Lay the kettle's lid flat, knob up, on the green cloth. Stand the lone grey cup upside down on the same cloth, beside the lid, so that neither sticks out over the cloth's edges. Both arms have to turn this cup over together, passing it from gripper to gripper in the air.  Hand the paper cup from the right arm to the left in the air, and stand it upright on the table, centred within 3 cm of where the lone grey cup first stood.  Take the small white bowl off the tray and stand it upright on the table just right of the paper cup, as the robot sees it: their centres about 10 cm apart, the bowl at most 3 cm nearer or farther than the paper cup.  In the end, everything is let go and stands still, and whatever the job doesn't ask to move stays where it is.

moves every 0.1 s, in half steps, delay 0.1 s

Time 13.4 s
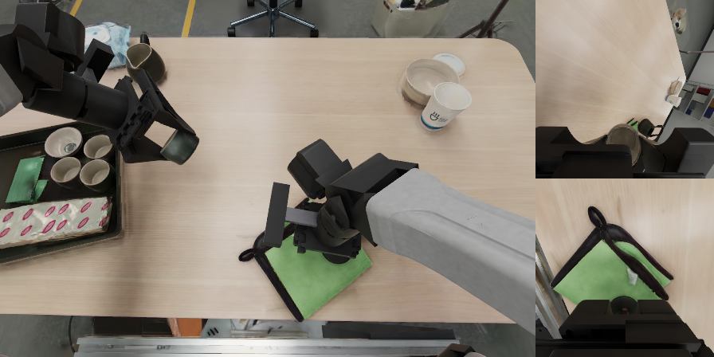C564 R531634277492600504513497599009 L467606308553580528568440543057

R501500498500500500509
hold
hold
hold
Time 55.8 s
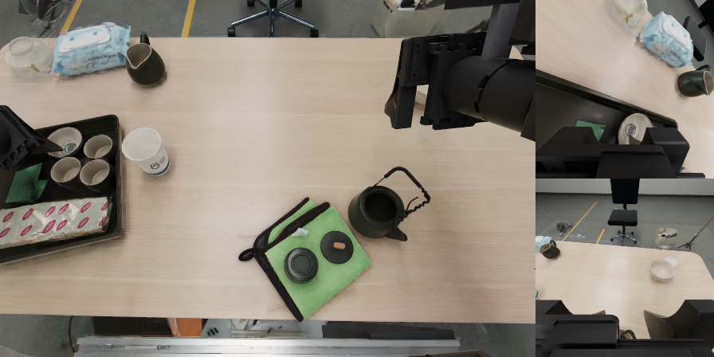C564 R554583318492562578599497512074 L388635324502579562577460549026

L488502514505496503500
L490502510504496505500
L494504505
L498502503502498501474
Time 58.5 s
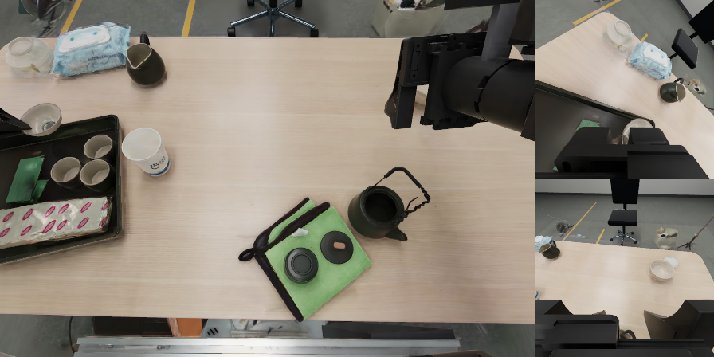C564 R554583318492562578599497512074 L387616326499577564578460549003

L501516498
L501516498
L501516498
L500516497
L500516497
L501516498
L501514498
L501512498
L501508498
hold
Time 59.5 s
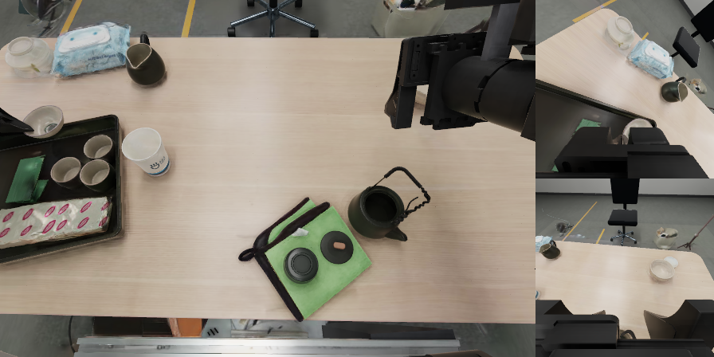C564 R554583318492562578599497512074 L387618326499577563577460549003

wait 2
L523490495500496500497
L546476491501490498497
L590452483501480498497
L619412484509472501497
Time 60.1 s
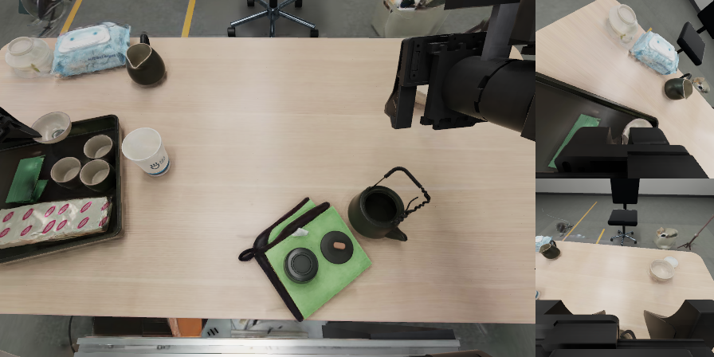C564 R554583318492562578599497512074 L391621323500581559576461553003

L639386488515462506497
L640384489520456507497
L638416485518448503497
L636450481513444499497
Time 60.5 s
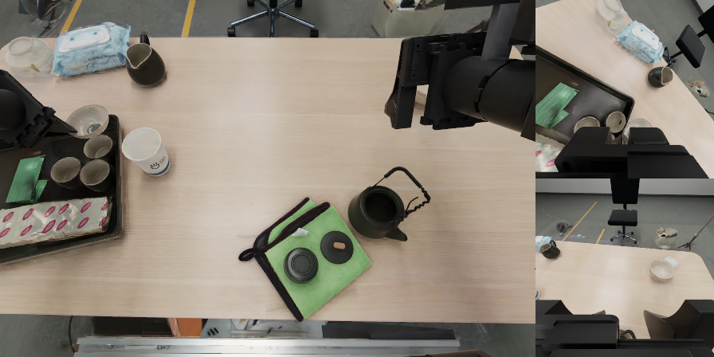C564 R554583318492562578599497512074 L417610320493580559571462560003

L634476477508440499497
L632484476508438499497
L628492471511438498497
L622496469511436498497
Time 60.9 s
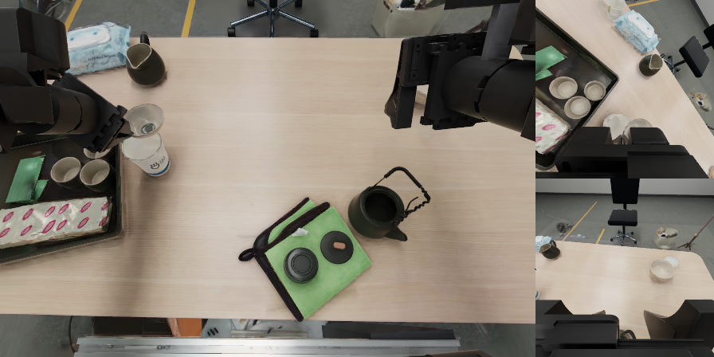C564 R554583318492562578599497512074 L445609317481580557560464572003

L590508473511442498497
L562522482511448498497
L522538496508458499497
L500548503508468499497
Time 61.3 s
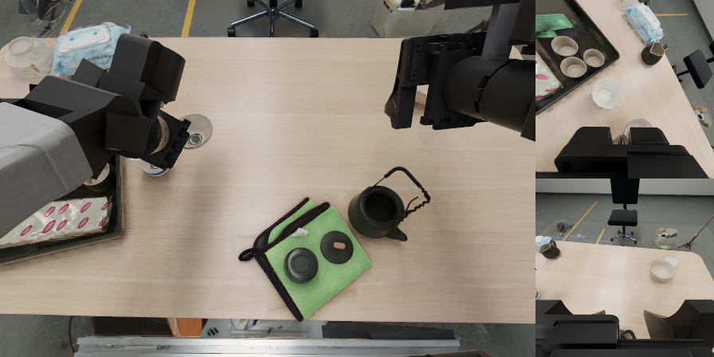C564 R554583318492562578599497512074 L466613312469579553544462582003

L490552503506478499497
L496550509510486497497
L503546520513492495497
L507544525516494494497
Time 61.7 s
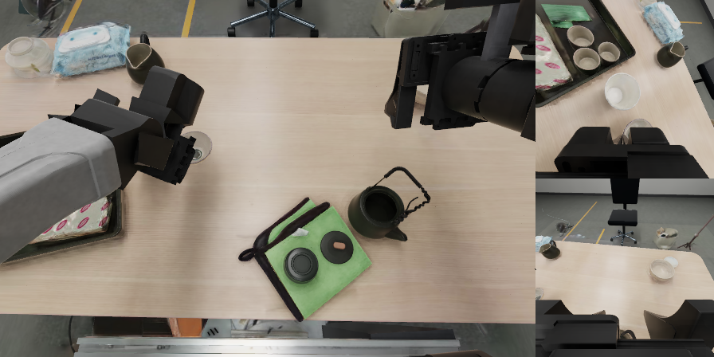C564 R554583318492562578599497512074 L463623310463580547538466586003

L510544527516496494497
L511544530516496494497
L511542530516496494497
L512538528516496494497
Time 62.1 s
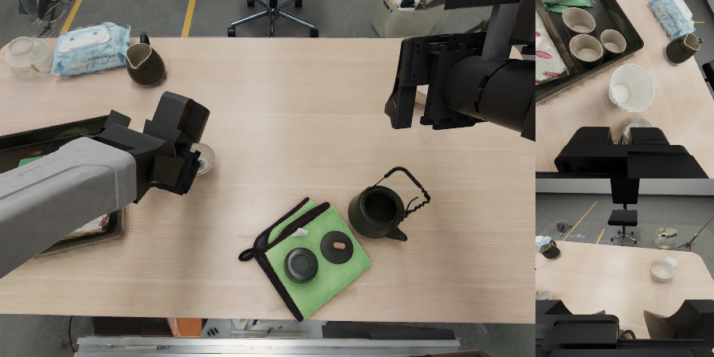C564 R554583318492562578599497512074 L463634309463580547538467586003

L510518527516496494497
L511502525516496494497
L507500517511498495497
L506500512508498496497
